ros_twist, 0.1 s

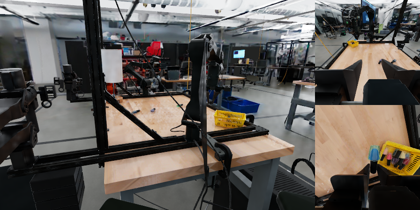R 196 -281 121, -2 -1 -100, 89 -45 -1, 16. L 53 210 215, -1 -97 -25, -100 1 0, 45. Camera -321 -1032 351, 27 92 -27, 96 -28 0

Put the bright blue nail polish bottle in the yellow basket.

right_twist: {linear: {x: 0.149, y: -0.139, z: -0.066}, angular: {x: 0.01, y: 0.01, z: -0.70}}
right_gripper: {position: 0.000}
left_twist: {linear: {x: 0.000, y: 0.000, z: 0.000}, angular: {x: 0.00, y: 0.00, z: 0.00}}
left_gripper: {position: 0.046}
